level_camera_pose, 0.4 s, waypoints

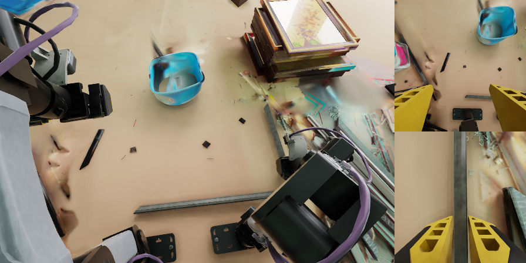R 289 661 248, -4 88 48, 99 -1 11, 20. L -248 365 259, -7 88 47, 99 -1 17, 93. Camera 687, 0 87 49, 100 0 0
R572665312496588548599499511020 L438591315493588547599499517093

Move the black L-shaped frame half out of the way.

R570669311493588548599502511000
